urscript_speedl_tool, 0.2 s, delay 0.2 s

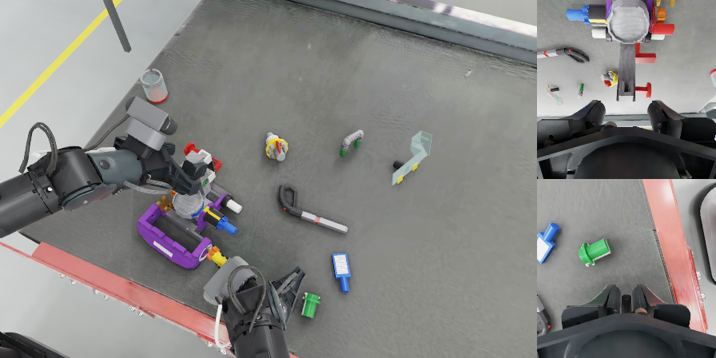R 11 689 130, 13 97 20, -65 23 -72, 11. L -147 560 358, 42 70 58, -83 3 56, 51. Camera 760, 0 87 49, 100 0 0

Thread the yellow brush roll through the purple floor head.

speedl(in_tool([0.005, 0.000, 0.056, 0.00, 0.02, -0.14]), a=5) # right
rq_move(255) # right
speedl(in_tool([0.000, 0.000, 0.000, 0.00, 0.00, 0.00]), a=5) # left
rq_move(100) # left
